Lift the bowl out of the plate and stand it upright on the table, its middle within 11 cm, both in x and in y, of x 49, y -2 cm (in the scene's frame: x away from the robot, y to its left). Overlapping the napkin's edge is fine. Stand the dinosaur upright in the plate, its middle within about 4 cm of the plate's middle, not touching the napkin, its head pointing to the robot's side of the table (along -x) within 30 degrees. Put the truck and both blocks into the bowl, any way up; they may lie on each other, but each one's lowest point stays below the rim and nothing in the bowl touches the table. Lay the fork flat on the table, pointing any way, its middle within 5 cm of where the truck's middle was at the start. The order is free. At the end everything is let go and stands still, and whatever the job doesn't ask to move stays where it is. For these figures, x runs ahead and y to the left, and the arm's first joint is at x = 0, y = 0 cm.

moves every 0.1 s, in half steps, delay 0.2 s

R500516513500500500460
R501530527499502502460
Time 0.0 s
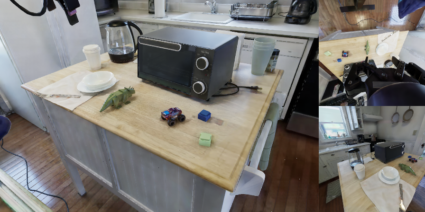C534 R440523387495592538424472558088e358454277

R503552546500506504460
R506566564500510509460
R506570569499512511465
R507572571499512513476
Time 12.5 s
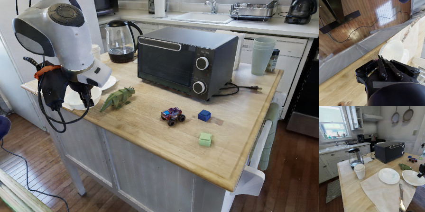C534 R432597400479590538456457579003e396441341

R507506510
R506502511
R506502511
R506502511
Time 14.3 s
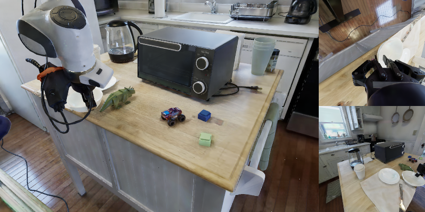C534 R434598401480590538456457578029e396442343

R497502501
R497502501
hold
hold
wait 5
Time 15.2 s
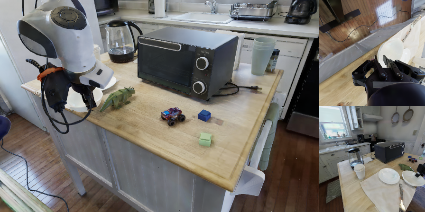C534 R433598401479590538456457578029e396442343

hold
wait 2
R510482492
R518464484
R543452478498498499500
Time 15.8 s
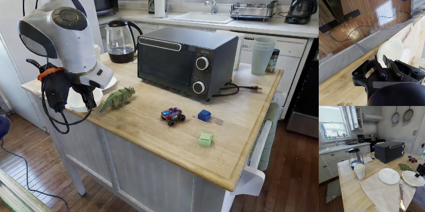C534 R433598401479590538456456578029e396442343

R559440477
R565438479498500499500
R573446481497500497500
R577456485494498495500
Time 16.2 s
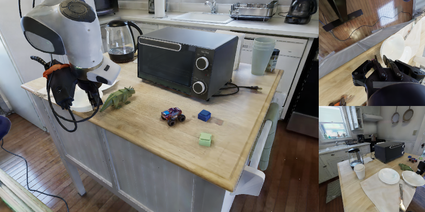C534 R441594398479591536454458578029e397442340

R581466487490496493500
R559476492491496496500
R562486494491496496500
R572494492487496494500
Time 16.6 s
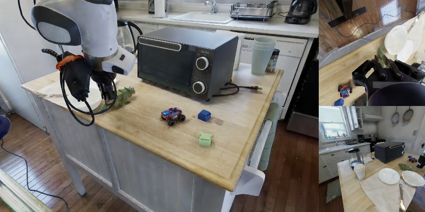C534 R453588395482592534450462578029e398441336

R586498489485494493500
R570500493486496496500
R573504494485496495500
R579504492483494494500
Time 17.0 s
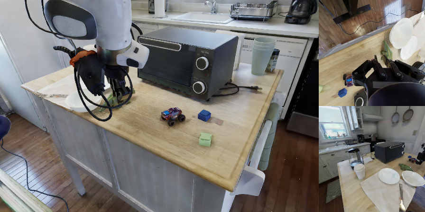C534 R464586394485594531447466577029e400442337

R591504494483494494500
R572502496486496496500
R578504494485496495500
R582504494484494492500
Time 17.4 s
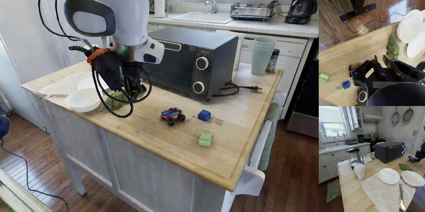C534 R475587393487596526443471577029e404444343

R594502493484492492500
R572500496485494493500
R578502494485494495538
R582502494485492493538
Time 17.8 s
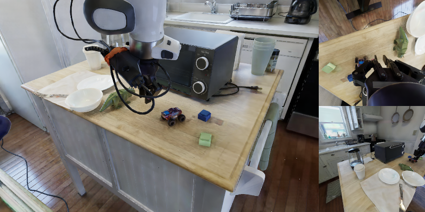C534 R487587392490597521440477577029e408447348

R596500494484492492536
R577500496485494493526
R579500495485492493516
R583502497485490493507
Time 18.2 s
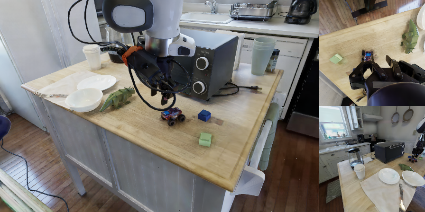C534 R498587391492598516437483576056e413451353

R590500495484490492500
R599502495484490492500
R604506495482488492500
R589506497484490492500
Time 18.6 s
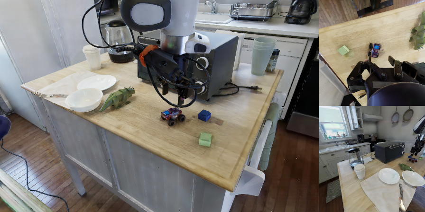C534 R509588390495599511434489575068e417456357

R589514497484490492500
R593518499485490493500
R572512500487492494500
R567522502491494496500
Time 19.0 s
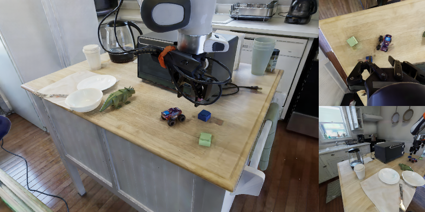C534 R522589388498600505431495573068e423463361

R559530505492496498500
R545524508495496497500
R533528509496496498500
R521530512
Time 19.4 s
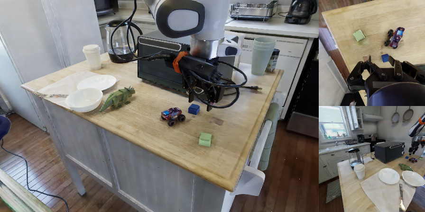C534 R530594387499600501430498571068e429470364

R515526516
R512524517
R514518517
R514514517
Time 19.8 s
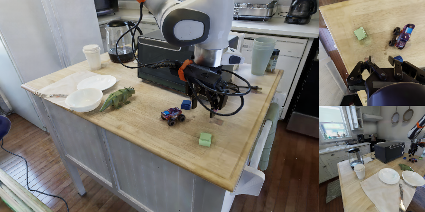C534 R532600386498600500429499571068e432474365

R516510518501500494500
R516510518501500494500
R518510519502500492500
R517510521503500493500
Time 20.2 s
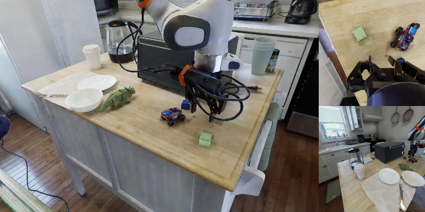C534 R532603386497600499429499570068e434477366

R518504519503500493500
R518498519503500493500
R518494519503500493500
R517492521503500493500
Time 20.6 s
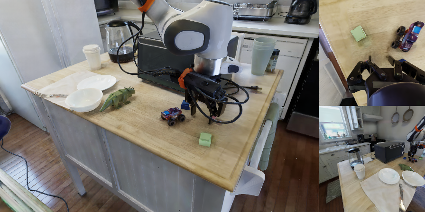C534 R532606386496600498429499570068e434478366

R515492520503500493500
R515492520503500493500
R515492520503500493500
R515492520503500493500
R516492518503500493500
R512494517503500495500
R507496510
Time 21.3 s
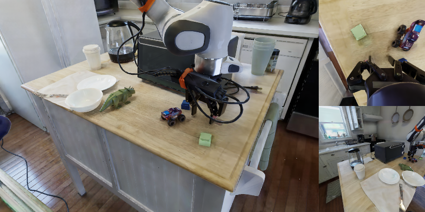C534 R533605386497600499429499570068e435478366

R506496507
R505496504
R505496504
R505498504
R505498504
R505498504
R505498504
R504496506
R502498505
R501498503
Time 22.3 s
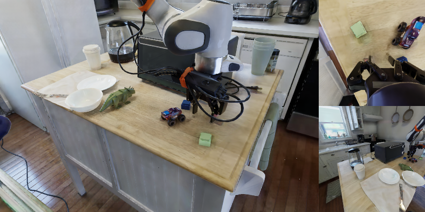C534 R534605388499600499428499570068e435478366

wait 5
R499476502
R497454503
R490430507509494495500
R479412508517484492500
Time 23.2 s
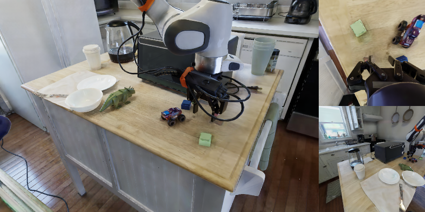C534 R534604388500600500428500570068e434478366

R461414513525474489500
R443424518532466488500
R427446524535462486500
R418464524536460484500
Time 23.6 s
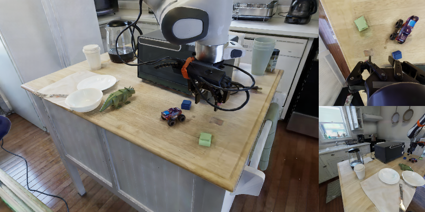C534 R536595391505600508424499565068e432472363

R417482528536460479500
R417494528534460478500
R429510529528464478500
R440524530523468478500
